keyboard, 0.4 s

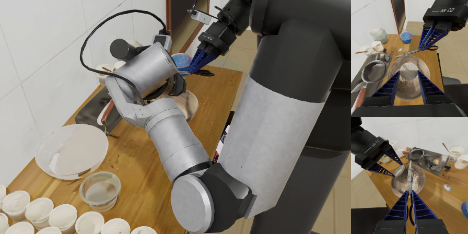R 45 507 797, -69 56 -46, -37 27 89, 15. L -21 508 719, 16 58 80, 98 0 -20, 51. Camera 636, 0 65 76, 100 0 0

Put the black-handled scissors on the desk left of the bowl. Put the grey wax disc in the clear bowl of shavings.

R> d1 f1 s4 q1 x15 L> w4 i1 x41
